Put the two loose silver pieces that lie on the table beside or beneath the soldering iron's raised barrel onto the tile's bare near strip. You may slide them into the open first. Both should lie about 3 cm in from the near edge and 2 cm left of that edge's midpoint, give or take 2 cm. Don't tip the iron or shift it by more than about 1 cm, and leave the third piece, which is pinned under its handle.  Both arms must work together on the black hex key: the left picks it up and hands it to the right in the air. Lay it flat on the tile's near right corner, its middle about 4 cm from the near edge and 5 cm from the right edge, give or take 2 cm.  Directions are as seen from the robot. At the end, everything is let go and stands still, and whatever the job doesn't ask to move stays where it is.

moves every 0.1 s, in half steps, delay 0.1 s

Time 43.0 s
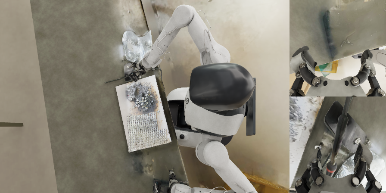C581 R481834351449585492434467567091e555726395 L538817161483598503516500599121e627743162

R499506497
R498506499
R500506500
R500506500
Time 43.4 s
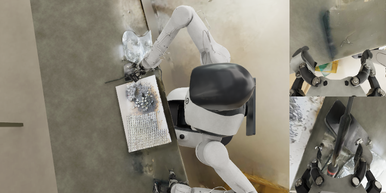C581 R481836350449586492434467567091e555727395 L538817161483598503516500599121e627743162

R498506499
R498504499
R499504497
R499504497
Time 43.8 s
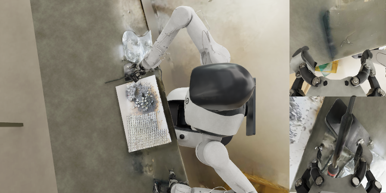C581 R481837350449585492434467567091e554727394 L538817161483598503516500599121e627743162

R501506498
R500500500
R500500500
hold
